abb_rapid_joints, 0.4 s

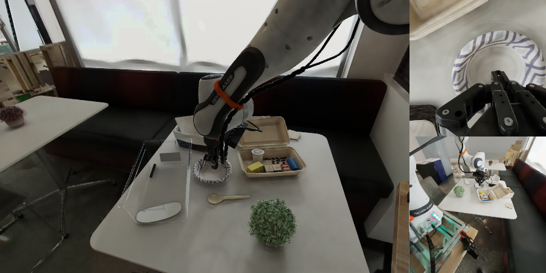R joints 8 45 -9 -102 13 147 -24, 648 -8 50, 0 1 -100, -24 97 1, 8. Camera 281 454 580, 55 -62 -56, -78 -63 -6
MoveAbsJ [8.2,44.8,-9.3,-102.0,13.3,146.6,-23.6], vmax, fine, tool0;
g_MoveTo 7.9;

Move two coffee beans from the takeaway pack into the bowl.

MoveAbsJ [8.7,48.0,-9.4,-98.9,13.5,146.1,-21.5], vmax, fine, tool0;
g_MoveTo 0.0;
